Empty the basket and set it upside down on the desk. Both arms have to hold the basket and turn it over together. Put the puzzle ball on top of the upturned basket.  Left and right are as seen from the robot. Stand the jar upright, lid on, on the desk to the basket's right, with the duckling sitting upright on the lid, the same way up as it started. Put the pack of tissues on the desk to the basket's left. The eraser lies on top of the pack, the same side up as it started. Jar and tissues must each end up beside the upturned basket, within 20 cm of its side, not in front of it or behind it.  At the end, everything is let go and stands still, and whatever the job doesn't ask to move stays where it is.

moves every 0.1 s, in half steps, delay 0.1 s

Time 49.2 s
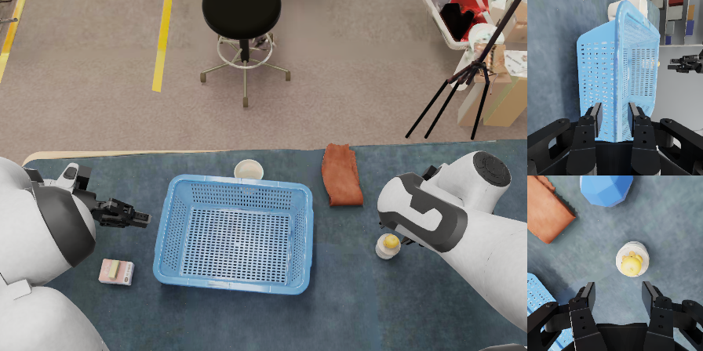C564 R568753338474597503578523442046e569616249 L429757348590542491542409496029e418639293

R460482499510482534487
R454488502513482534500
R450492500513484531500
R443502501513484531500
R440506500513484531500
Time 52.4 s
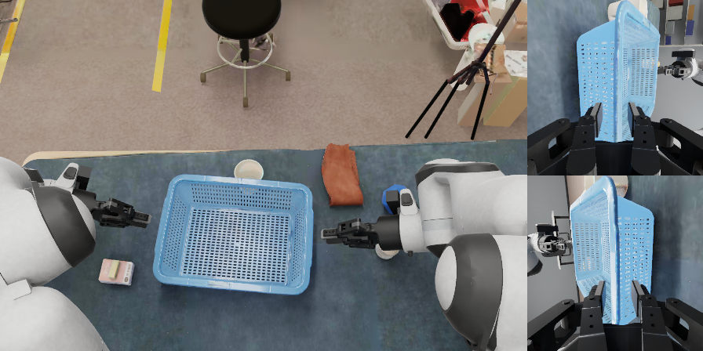C564 R532757337410542509542591495028e570625278 L429757348590542491542409496029e418639293

R456518500 L541514497
R469518503 L530512498
R484512506 L516508500
R485512504 L516508500
R487510500502500499472 L513506500500502500471
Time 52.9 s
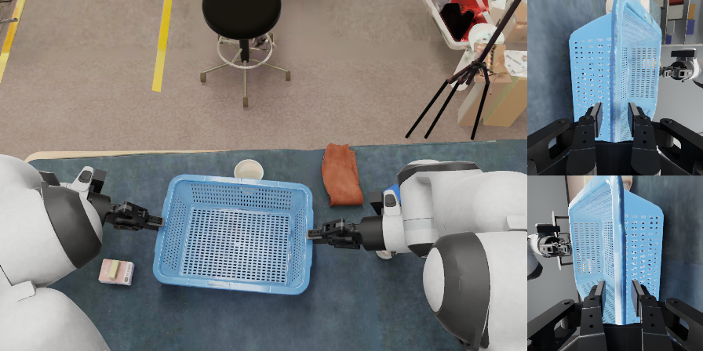C564 R524759338410542509542591494028e568626280 L437760347590542490542409497029e421638293

R496506501502500499472 L507502502500502500471
R501502502500502500475 L498500501500500500475
R503502500500500500484 L497500500500500500484
R503504500500500500488 L497502500500500500488
R503504500500500500488 L497502500500500500488
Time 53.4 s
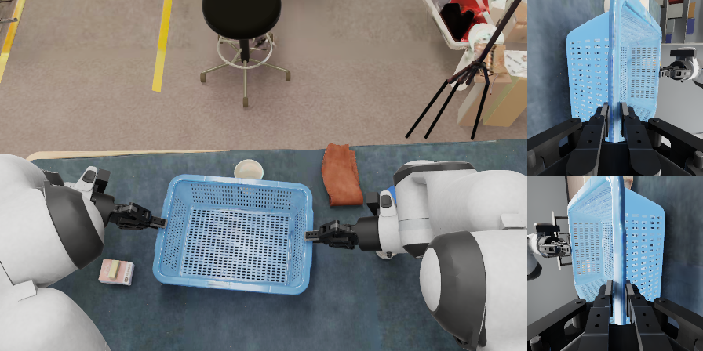C564 R522760338410542510542591495012e568626280 L438760347590542490541409496012e421638293

R503486497501500507488 L499488498499500493488
R505470496502500514490 L500472497498500486490
R509446489504500523490 L506446492499500477490
R513434484503500526490 L511436491497500474490
R516430476505502527490 L515434487497502471490
R517436473503502526490 L517436486497502471490
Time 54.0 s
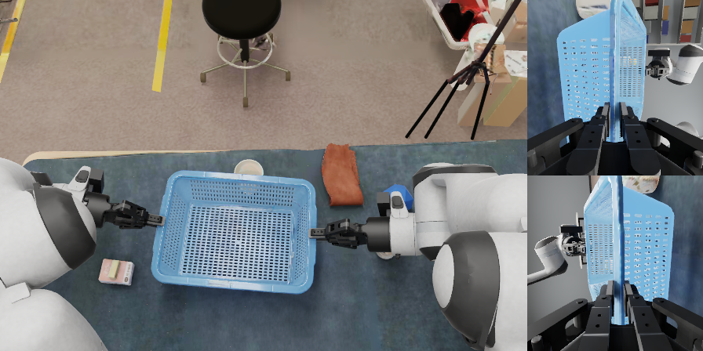C564 R525747336404524512523597497009e571625278 L440747344597523489523403498009e418638292

R517444470503500526491 L520444483498502473491
R520446471505500527491 L521450482498500473491
R518460472503500526492 L521462482498500476492
R515474472502500522492 L520472483498502478493
R506490485502498512493 L510488494498502488493
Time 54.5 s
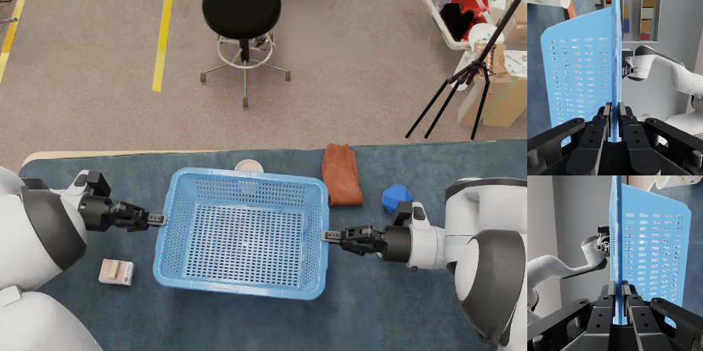C564 R530736329401502514502600499007e575625276 L444736339599501487502400500007e416638291

R501494494 L504494502
R497496500 L501498504
R497496497 L501496502
R497496497
R497496497
R497498497
R497498497
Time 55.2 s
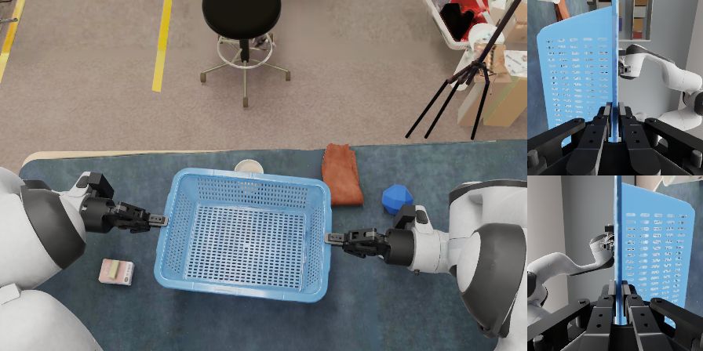C564 R530736329401500513500600499007e576626278 L445736339599500487500400501007e415639292

R497500497
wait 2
R497500497481500503493 L501500502480498501493
R499500498461500506493 L501500502460498505493
R497500500437500509493 L503500503437500509493
R498498501420500510493 L503500503418500511493
R500498503407500513493 L503500503407500513494
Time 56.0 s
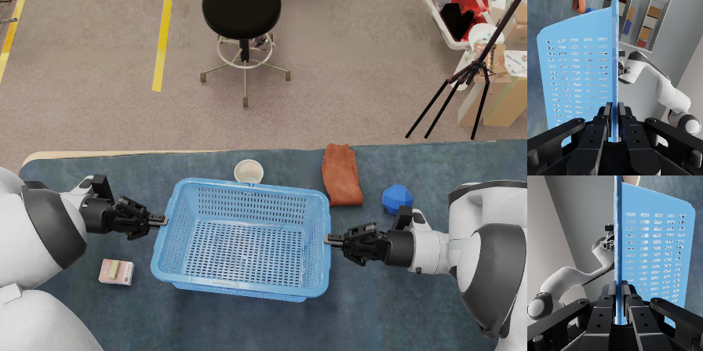C564 R530736328401500513495593463007e576625278 L445735339599500487504407537007e416639292

R500498503399500514493 L504502502398500512494
R500498503394500513493 L503502503394500513494
R498500504392500514493 L503502503392502514494
R498498504389500514493 L501500502391502513494
R498498504388500516493 L503500500394500513494
